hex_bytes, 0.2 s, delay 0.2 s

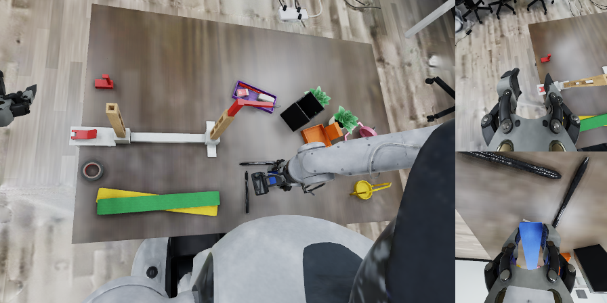R 392 831 140, 0 100 -1, -22 1 98, 44. L -300 605 275, 10 56 82, 99 0 -12, 47. Camera 875, 25 94 25, 97 -26 0

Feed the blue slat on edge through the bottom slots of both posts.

7C17EB7438AA88480FFFF8008008008008008009C5
